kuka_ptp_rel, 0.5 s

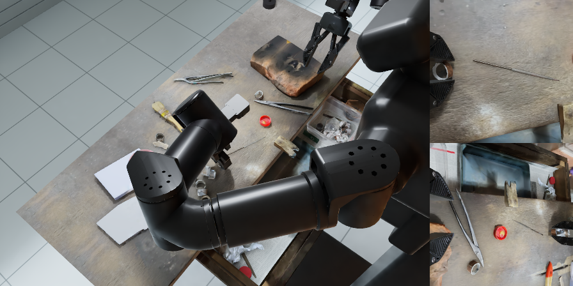R joints 18 -67 -13 -119 -18 14 78, 319 -264 131, -3 65 -76, 100 4 -1, 41. L joints -87 51 -106 -122 34 52 -38, 358 123 27, -4 -24 -97, -99 13 1, 23. Camera -15 588 1026, 36 -42 -83, -76 -65 0

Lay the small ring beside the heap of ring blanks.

R: GRIP(41.6)
L: PTP_REL {A1 0.81, A2 -0.18, A3 -0.51, A4 1.12, A5 -0.68, A6 -1.06, A7 0.32}
L: GRIP(12.0)
